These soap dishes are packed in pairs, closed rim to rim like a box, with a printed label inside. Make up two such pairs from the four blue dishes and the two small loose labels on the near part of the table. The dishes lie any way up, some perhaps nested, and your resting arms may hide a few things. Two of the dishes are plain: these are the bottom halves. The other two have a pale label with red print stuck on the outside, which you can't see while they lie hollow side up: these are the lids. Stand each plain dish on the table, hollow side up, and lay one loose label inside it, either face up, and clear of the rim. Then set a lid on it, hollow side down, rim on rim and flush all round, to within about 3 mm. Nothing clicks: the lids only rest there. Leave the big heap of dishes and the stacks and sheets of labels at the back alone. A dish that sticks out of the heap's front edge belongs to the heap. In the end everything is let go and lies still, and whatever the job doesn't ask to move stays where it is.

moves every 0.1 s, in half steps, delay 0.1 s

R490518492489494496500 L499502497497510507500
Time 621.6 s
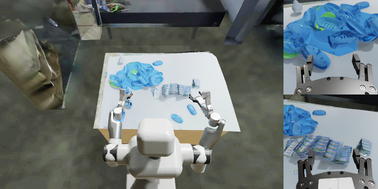C559 R591757406475526593596497527070e588784283 L459791432517527595598501482070e442786291

R480536484476488491500 L500506494496520518500
R469556474463480484500 L496506492494532528500
R463566467455476479500 L497510490492540533500
R462574465451476476500 L490510492491542537500
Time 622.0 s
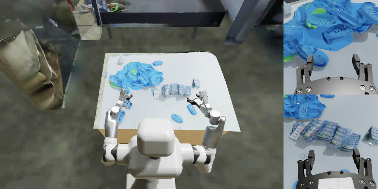C559 R585768400467551580592497539070e600778284 L459793430532536588591515461070e431782294

R461570466453474476500 L491510490490542539500
R461572466453474476500 L491508490491542537500
R464572465453476472500 L493508491491542537500
R472582462451478460500e640274582 L490510492492542538500
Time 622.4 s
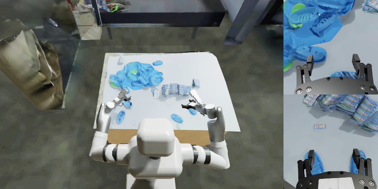C559 R576780395462573557583499556070e620762290 L459796427546552572568532434070e415773302

R472596449443476453500e603268619 L492508493492542538500
R490610441440476444500e557272645 L490508492491542537500
R505616436438476437500e515280666 L492506493491542535500
R516622433437476429500e475270687 L491506495491542535500
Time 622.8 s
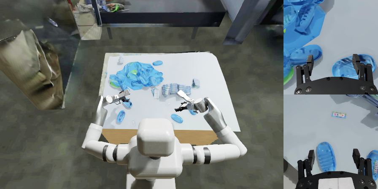C559 R563788391464586537572500569070e631742303 L458798424550567555539539417070e407763311

R530628430434474420500e437272705 L492508493491542537500
R552618440441478418500e421288688 L492506493491542535500
R579602453450482417500e411302670 L494504493491542535500
R605572475466490425500e423322627 L496506494491542535500e501442560
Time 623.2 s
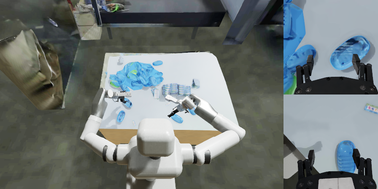C559 R550803381474596509560509580070e626725324 L456801421544584532496537407070e406753324

R612540497480496439500e438348586 L498504493491544535500e506440560
R597512515494502459500e457386546 L488506493491544537500
R554494520503502480500e477434517 L493506495491542535500
R514496507 L498508493491542535500
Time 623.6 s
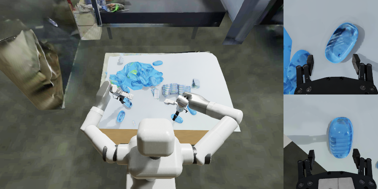C559 R564808380499600500560501580070e618707336 L456803418529595514460525412070e409742335

L490506492492544538500
Re486472508 L489504494492542538500
Re484466509 L489504494491538535500
R503496503 L493502495495528526500
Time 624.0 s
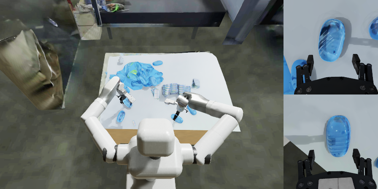C559 R564808380500600500560500580070e617703337 L455805416510599503434509425070e412730344

L492500499497520518500
L494500500499510508500
Re490484505
Re492484504
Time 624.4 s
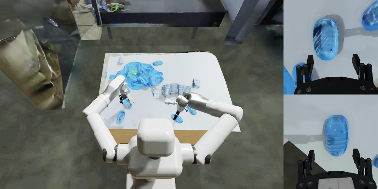C559 R564808380500600500560500580070e616702337 L455805416500600500425500434070e416724348

hold
hold
hold
hold
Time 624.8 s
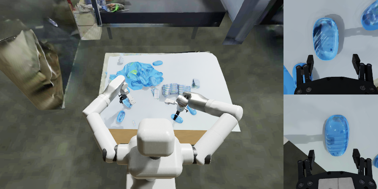C559 R564808380500600500560500580070e615700338 L454805416500600500425500434070e416724348

hold
hold
hold
R503520503 L507528505
R506534507 L510548508
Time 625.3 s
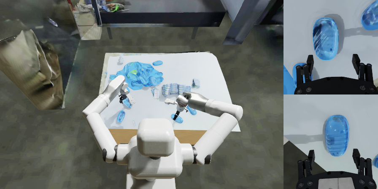C559 R564808381500600501560499580070e615700338 L454806417500600501425501434070e416724348

R507532503 L508546501
R507530503 L506538502e522492515
R507532505 L507534505e524484515
R507534503 L500530506
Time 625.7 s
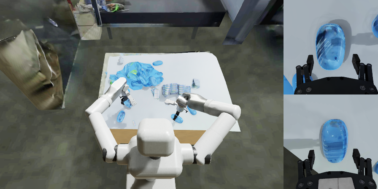C559 R565814382500600501559499580070e614703340 L456814417501600500425501433070e420726350

R506528502 L502524505
R506522502 L504522501
R504518500 L503520499
R503516499 L501518498e514488509
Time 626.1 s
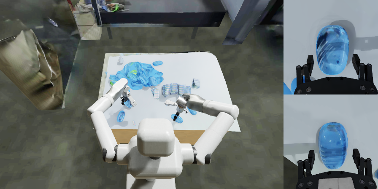C559 R565819383500600501560500580070e613705341 L457818418500600501425501434070e422726351

R503514499 L501516498e514486509
R502514501 L495512502
R502514501 L499512502
R503510499e504516500 L501510498
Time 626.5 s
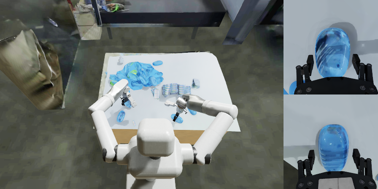C559 R565821383500600500560500580070e612706342 L457821419500600501425501434070e424724352

R503506499e505512498 L501506498
L501502498499502502480
L501502498499502502480
L503502499500500500486
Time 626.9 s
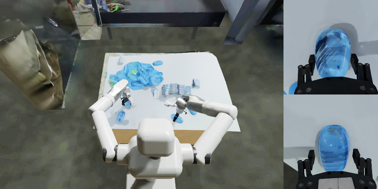C559 R565822382500600500559500580070e613708342 L457822418500600500425500434059e424725352

L502502501500500500492
L500502500500500500492
L501502498500500500492
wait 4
R502514501 L510484497498496499490
R502528501 L518466496498490499490
R501522498 L544468497500476500490
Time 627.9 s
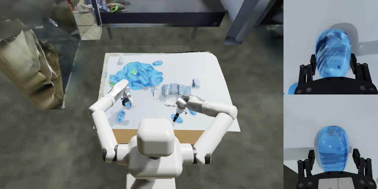C559 R566824383500600501560500580070e613708342 L458821417500600499427499432059e425725353

R500510496 L562480495503466499490
R500502500500498500480 L575492487503464499490e529486515
R498500499500498500480 L575496487500464500490e535486515
R498500499500498500486 L567494491501466503490
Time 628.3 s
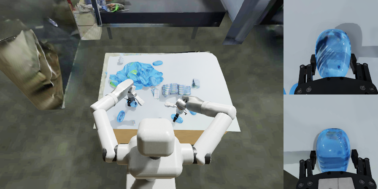C559 R566825383500600500559500580059e612710342 L471818415500600500449500414059e429723354

R500500500500498500492 L570494490500464500490
R500500500500498500492 L573494487501462498490
R500500500500500500492 L576496485501462498490
Re503508497 L576496485500464500490e548496514
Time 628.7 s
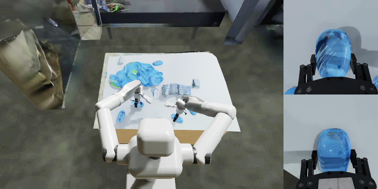C559 R566825383500600500559500581059e612710342 L483818413500600500472500404059e435723357

L577496488500464500490e553496513
L569494492502464501490
L569494492500462500490
L545496493498478499490
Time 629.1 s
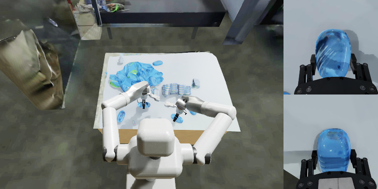C559 R566825383500600500559500581059e612710342 L499817410499600500503500400059e445725359

L543496494501482498490
L538496495501476498490
L548496490501480498490
L531498497500486500490
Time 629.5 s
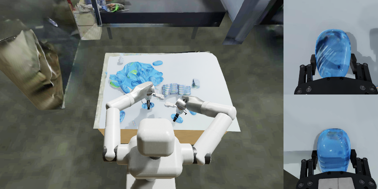C559 R566825383500600500559500581059e612710342 L506817408499600500517500401059e450727359

L522504498498490499490
L517508500501490498490
L518510498501492498490
L517508496498494499490e515500499
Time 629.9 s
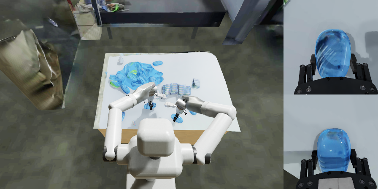C559 R566825383500600500559500581059e612710342 L510819408500600500523500403059e454729359

L511506498500494500490e515494501
L502506505
L498508506
L499512502
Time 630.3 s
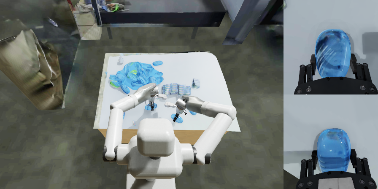C559 R566825383500600500559500581059e612710342 L511820407500600500525500403059e456730358

L499508502
hold
hold
hold
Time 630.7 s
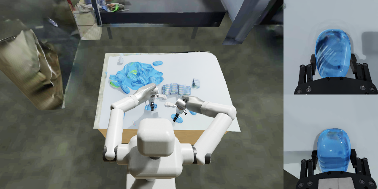C559 R566825383500600500559500581059e612710342 L511822408500600500525500403059e456730358

L499498502500500500514
L499498502500500500512
L500498500500500500509
hold
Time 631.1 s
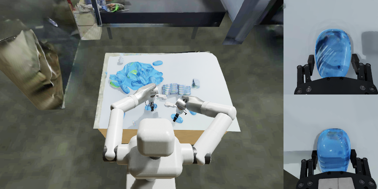C559 R566825383500600500559500581059e613710342 L511822408500600500525500403069e456730358

hold
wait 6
R496480500501498503490 L498480499500500496500
R491460501502498507490 L496460499501502492500
R471452510509492522490 L489454494504504472500
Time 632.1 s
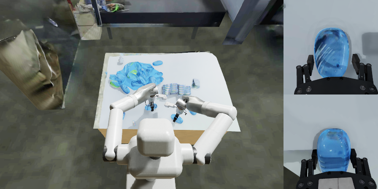C559 R565823382498600500558502581059e615709340 L511818407502600500525499403069e449730357

R451456516515488540490 L482462485507506452500
R442458513517486547490 L470468478506504443500
R443458511516486549490e548522445 L472468472505506442500
R441458510518486549490e542530450 L472468472505506442500
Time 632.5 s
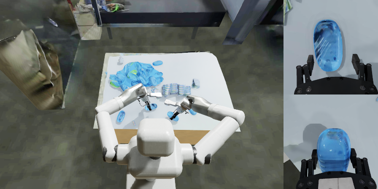C559 R554815384470595508549508587059e621708333 L509811404534594504519497402069e428733352

R441460510517486551490 L469468474505506442500
R442460508516484549490 L467470473506506443500
R444462513516486549490 L467470475506506443500
R443464511516486549490 L467472475504504444500
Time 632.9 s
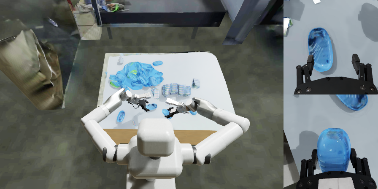C559 R541806386437576513534513593059e626714327 L505803399571571505511496401069e409738338

R443466509514486548490 L466474477504504444500
R443464511514486548490e490550509 L466474477504504444500
R440464512516486549490e483558517 L465476479504506444500
R441466510516486549490 L467478479505506446500
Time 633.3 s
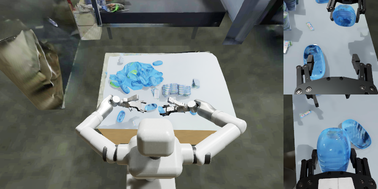C559 R527796388410543511517510598059e624723329 L499793393596530501502497400069e403745327

R439468509514484548490 L470480483504504448500
R441470510515486546490 L480486486503502463500
R443472509514486543490 L486496491501500475500
R459480506510490531490 L495496496500500487500
